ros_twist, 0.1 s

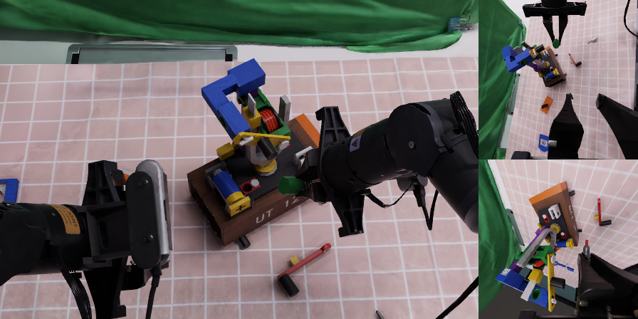R 348 -58 191, 20 43 -88, -93 -18 -30, 14. L 243 109 263, 34 -48 -81, -94 -12 -32, 43. Camera -1 14 861, 49 1 -87, 3 -100 0

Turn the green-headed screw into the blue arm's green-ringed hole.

right_twist: {linear: {x: -0.085, y: 0.121, z: 0.039}, angular: {x: 0.37, y: 0.00, z: 0.09}}
right_gripper: {position: 0.000}
left_twist: {linear: {x: 0.004, y: 0.000, z: 0.003}, angular: {x: 0.00, y: 0.00, z: 0.00}}
left_gripper: {position: 0.044}
